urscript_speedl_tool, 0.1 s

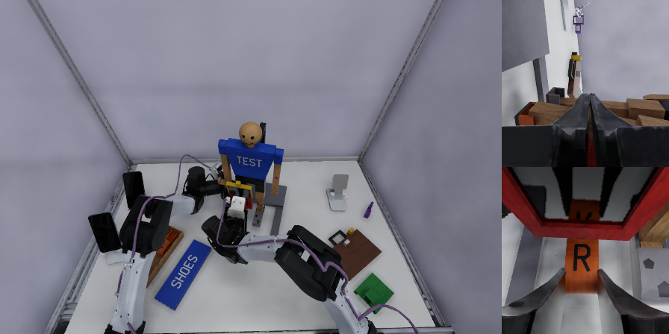R -44 768 480, 22 27 94, 97 -1 -22, 31. L -32 719 575, 94 11 33, 13 -99 -3, 0. Camera 836, 0 72 69, 100 0 0

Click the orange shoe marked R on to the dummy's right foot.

speedl(in_tool([-0.008, 0.004, 0.007, -0.06, 0.28, 0.05]), a=5) # right
rq_move(255) # right
speedl(in_tool([-0.001, 0.000, 0.013, -0.10, -0.11, 0.10]), a=5) # left
rq_move(255) # left
